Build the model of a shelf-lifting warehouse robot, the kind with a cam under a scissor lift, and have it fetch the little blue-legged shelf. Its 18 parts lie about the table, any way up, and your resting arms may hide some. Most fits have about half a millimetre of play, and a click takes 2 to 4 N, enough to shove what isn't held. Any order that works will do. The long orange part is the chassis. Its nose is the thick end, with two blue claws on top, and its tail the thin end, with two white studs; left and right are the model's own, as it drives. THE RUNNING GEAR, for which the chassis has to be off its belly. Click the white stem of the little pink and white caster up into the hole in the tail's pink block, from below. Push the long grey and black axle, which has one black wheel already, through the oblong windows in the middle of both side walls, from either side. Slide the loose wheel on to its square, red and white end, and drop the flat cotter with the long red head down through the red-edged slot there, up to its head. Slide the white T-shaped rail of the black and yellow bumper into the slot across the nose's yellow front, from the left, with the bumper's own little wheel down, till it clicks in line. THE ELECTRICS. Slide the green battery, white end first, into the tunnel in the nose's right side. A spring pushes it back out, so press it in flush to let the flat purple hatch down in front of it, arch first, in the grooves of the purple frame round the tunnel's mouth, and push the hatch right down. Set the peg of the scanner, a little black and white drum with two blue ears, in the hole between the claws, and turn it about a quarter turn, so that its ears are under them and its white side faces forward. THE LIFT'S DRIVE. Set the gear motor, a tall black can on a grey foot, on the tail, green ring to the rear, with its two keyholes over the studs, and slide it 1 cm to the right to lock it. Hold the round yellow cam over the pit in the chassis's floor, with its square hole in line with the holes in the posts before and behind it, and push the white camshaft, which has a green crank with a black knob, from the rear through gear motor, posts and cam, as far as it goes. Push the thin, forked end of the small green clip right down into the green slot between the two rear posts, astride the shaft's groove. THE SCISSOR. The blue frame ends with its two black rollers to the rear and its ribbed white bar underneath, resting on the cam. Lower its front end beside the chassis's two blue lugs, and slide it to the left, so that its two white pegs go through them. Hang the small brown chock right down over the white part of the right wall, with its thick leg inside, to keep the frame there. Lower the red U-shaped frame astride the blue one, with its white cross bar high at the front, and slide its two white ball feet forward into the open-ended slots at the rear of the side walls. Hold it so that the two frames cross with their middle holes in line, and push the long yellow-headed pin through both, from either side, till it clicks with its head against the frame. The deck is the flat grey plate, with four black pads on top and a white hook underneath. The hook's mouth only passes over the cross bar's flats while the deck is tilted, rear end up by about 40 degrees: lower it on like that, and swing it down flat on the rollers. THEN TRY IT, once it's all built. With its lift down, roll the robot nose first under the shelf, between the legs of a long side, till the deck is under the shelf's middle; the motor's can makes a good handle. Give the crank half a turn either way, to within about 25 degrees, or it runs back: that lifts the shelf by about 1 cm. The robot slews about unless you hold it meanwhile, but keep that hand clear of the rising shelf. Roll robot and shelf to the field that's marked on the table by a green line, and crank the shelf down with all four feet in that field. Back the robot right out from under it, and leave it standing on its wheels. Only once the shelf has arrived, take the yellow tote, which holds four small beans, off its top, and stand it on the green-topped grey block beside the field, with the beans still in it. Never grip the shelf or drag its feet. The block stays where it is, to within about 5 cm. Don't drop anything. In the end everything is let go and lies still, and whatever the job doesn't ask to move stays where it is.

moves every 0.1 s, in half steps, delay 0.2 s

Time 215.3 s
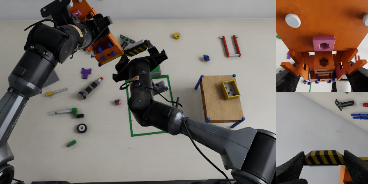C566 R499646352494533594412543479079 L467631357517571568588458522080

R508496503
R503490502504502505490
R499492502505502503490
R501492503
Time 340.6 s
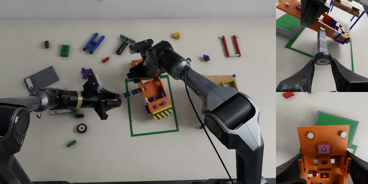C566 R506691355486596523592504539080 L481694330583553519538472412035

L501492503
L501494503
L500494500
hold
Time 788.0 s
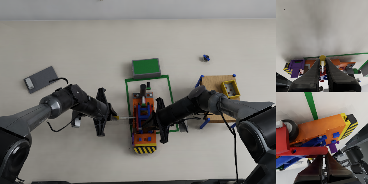C566 R504696305428566480502473404006 L478699315547588503496499600012

hold
hold
hold
hold
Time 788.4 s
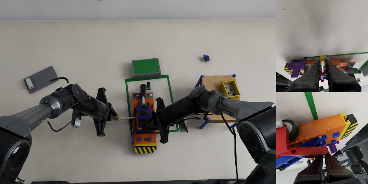C566 R504696305428566480502473404006 L478699315547588502497499600012

hold
hold
L501500498
L502500497
L504500498
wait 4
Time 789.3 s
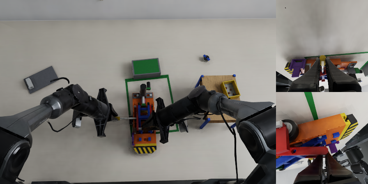C566 R504696305428566480502473404006 L478699315547588502497499600012

hold
L501500503
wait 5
L503500502
L505500503
L508500503
L507502500
L507504500
L508504498
L510504499
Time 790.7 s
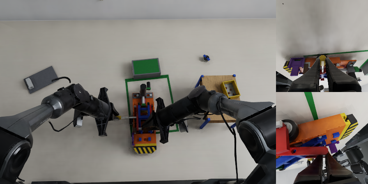C566 R504696305428566480502473404006 L479698315547588503497499600012

L510504499
L512504500
L508504498
L506504499
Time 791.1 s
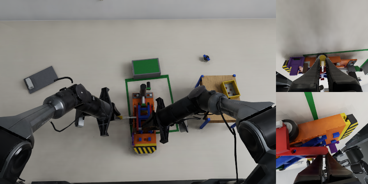C566 R504696305428566480502473404006 L481698315547588503497498600012

L503504499
L503504499
L501504498
L501504498
L501504498
L500504500
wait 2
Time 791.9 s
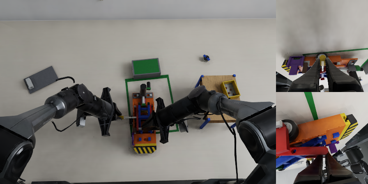C566 R504696305428566480502473404006 L482698315547588503497498600012

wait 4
L501502498
L505502496499500497490
L511502497
L515502498
L520500498499500497490
L524500499
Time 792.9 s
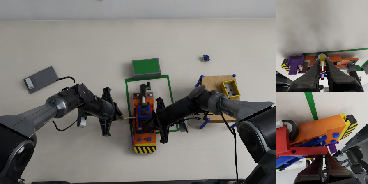C566 R504696305428566481502473404006 L483699315548588502497499600012

L527500498
L527500498
L520500498
L517500499
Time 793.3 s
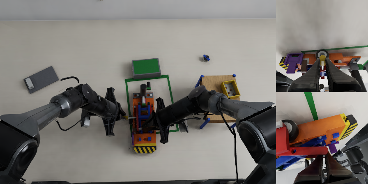C566 R504696305428566480502473404006 L486699315548587502497499600012

L517500499
L514500500
L513500498
L513500498
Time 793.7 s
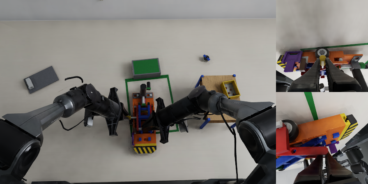C566 R504696305428566480502473404006 L488699315549587502497499600012

L514500500
L517500499
L513500498
L507500500
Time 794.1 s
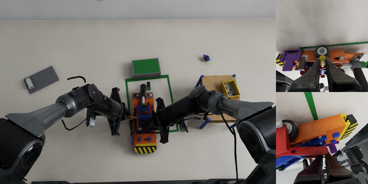C566 R504696305428566480502473404006 L490699315549587502497499600012

hold
hold
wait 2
L506500499
L507500500
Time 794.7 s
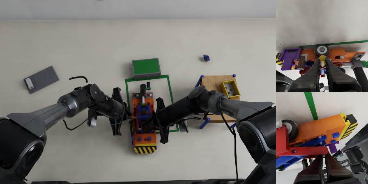C566 R504696305428566480502473404006 L491699315549587502497499600012

L510500499
L509500501
L509500501
L507500500
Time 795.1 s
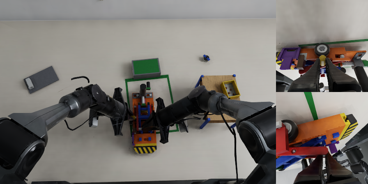C566 R504696305428566480502473404006 L492699315549587502497499600012

L507500500
L509498501
L512500500
L513500498
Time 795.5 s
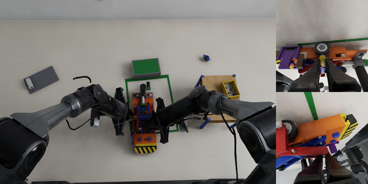C566 R504696305428566480502473404006 L493699315549587502497499600012

L513500498
L514500497
L514500497
L514500497
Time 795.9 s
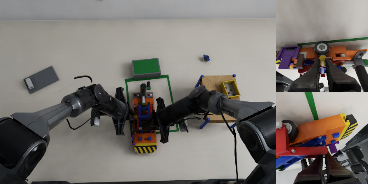C566 R505696305428566481501473404006 L493699316548588502497499600012

L514500497
L514500497
L514498497
L512498496
L512500496
L514500497
L514498497504500498490
L515496495508500498490
L516496493499500497490
L516496493489500498490
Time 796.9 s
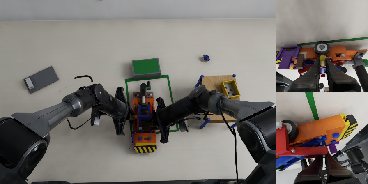C566 R505696305428567481501474404006 L494699316548588503497498600012

L516496493492498497490
L517496496499498497490
L515496495
L516496493
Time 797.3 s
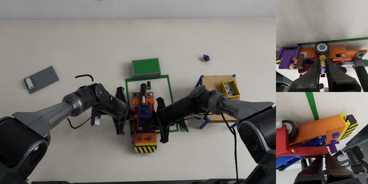C566 R505696305428567481501474404006 L494699316547588502497499600012

L516496493
L516496493
L516496493
L516496493
L516496493
L516496493
L513496494
L510498492
L507498493
L504498493
L501498494
L500500493
L497500493
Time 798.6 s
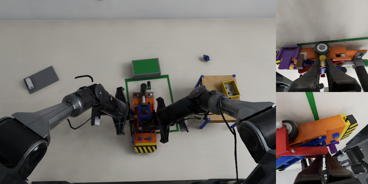C566 R505696305428567481501474404005 L494699316548588502497499600012

L497500493
L497500493
L499498494
L499498494
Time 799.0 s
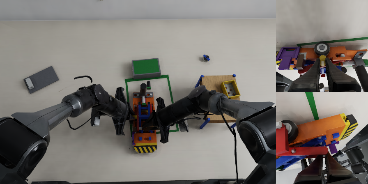C566 R505696305428567481501474404005 L493699316548588503497498600012

L499500494
L499500494
L499498494
L499498494
L499500494
hold
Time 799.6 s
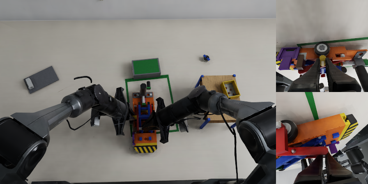C566 R504696305428567481501474404005 L493699316548588503497498600012

hold
hold
hold
hold
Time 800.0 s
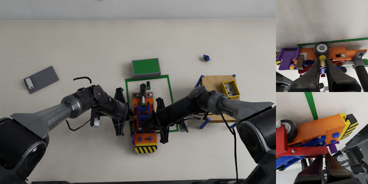C566 R504696305428567481502474404005 L493699315548587503497498600012

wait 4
L500498500
hold
R499500502 L502496501
R497500501 L502496501
L502496501
L502496501
L502496501
L502496501
L502496501
L502496501
L502496501
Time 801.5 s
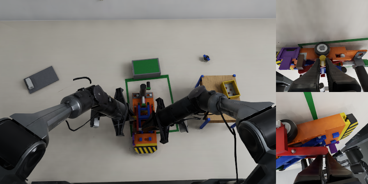C566 R504696304428566480502473404006 L493699315548587503496499600012

L502496501
L503496502
L503496502
L502498501
hold
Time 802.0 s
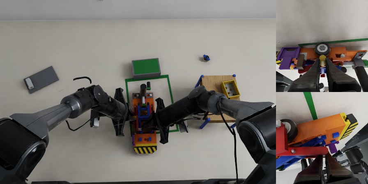C566 R504696304428566480502473404006 L493699315548588503496499600012

hold
hold
hold
hold
hold
hold
hold
R502500501
R503500502 L499498502
R503500502
R504500500 L497498501
R504500500
R504500500
R503500502
R504500500
R504500500
R504500500
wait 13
L501502498500500500516
L503502499500502500516
L500498500500500500513
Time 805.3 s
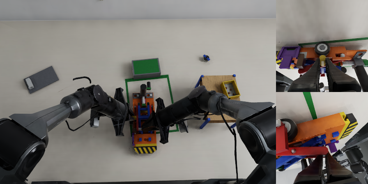C566 R504696304428566480502473404006 L493699315549587503497499600013

L494498501
L480478502
L469458500
L471468501
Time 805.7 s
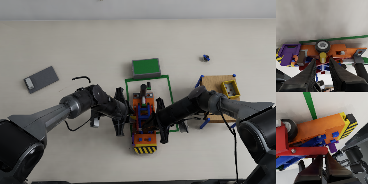C566 R504696304428566480502473404006 L494697315550587503497499600027

L479488503
L487504506
L491508506
L490508508
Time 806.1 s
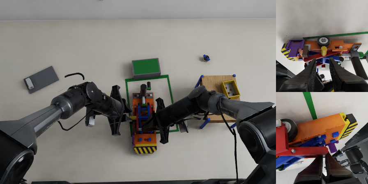C566 R504696304428566480502473404006 L491691314550586502497499600027

L491508506
L493506507
L497506505
L497504505
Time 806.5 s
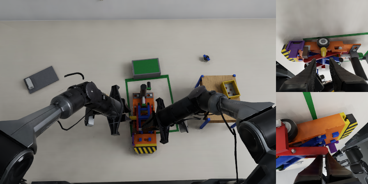C566 R504696304428566480502473404006 L490692314550587502497499600027

L498504503
L499504502
L500504500
hold
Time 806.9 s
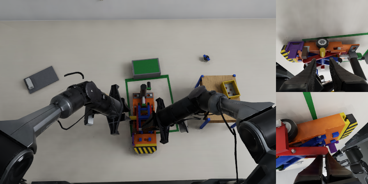C566 R504696304428566480502473404006 L490692315549587503497499600027

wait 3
R500500500500500500516
R500500500500500500516
R503496502500500500512
R506494501
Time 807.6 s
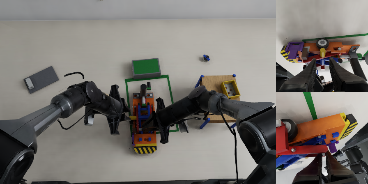C566 R504696304428566480502473404014 L490692315549587502497499600027

R523480505
R538466507
R530472505
R516484501
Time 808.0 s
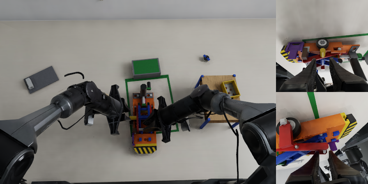C566 R507694305427566481502475403020 L490692315549587502497499600027

R503494499
hold
hold
hold
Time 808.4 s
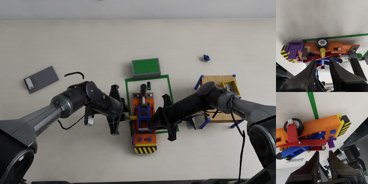C566 R510691306428566481503475403020 L490692315549587502497499600027

hold
hold
hold
hold
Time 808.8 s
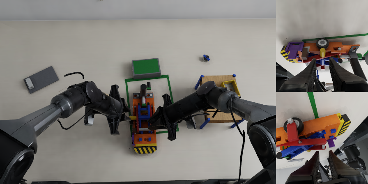C566 R510691306428566480502474403020 L490692315549587502497499600027

hold
R503486507503498502500
R507468511507498504500
R497434524517492511500
R486408531527488514500
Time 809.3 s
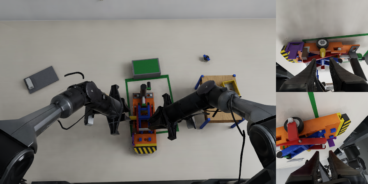C566 R510690306427566480503474403020 L490692315549587502497499600027

R480384532534484517500
R482374529539482517500
R497392528541480506508
R509414531540478496508
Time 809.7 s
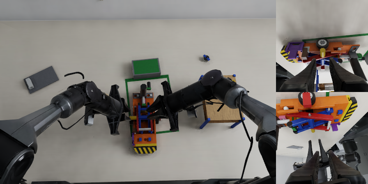C566 R508675312423563485511490401020 L490692315549587502497499600027

R527458540535480482508
R539490548532482471505
R550518557528488463507
R555536563524490461505
